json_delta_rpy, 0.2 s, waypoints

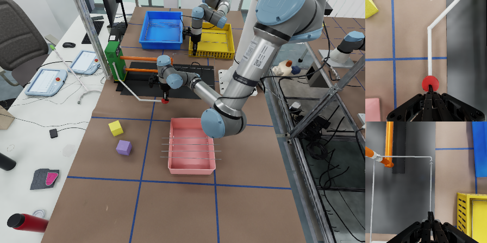R 326 -162 130, 0 1 -100, -3 -100 -1, 4. L 508 256 62, 1 0 -100, -3 -100 0, 0. Camera 386 1100 1007, 1 -58 -82, -100 -4 2

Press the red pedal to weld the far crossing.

{"right": {"position": {"x": 5.9, "y": -1.1, "z": 10.1}, "rotation": {"roll": 0.0, "pitch": 0.5, "yaw": 0.0}, "grip": 0.00}, "left": {"position": {"x": -0.2, "y": -0.2, "z": 22.4}, "rotation": {"roll": -0.1, "pitch": 0.1, "yaw": -0.1}}}
